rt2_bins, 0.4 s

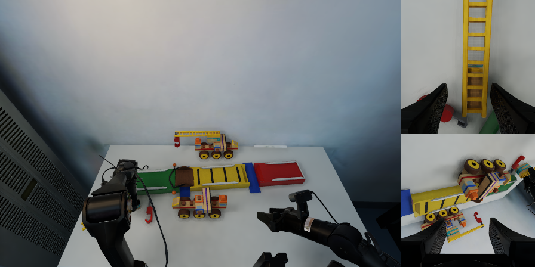R 166 -124 212, 53 60 -60, -40 80 45, 54. L 269 392 59, -16 17 -97, 85 53 -5, 57. Camera -112 80 872, 70 2 -72, 1 -100 -1

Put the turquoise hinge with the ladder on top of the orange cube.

0 128 128 128 128 128 128 118 151 119 144 105 97 82 97
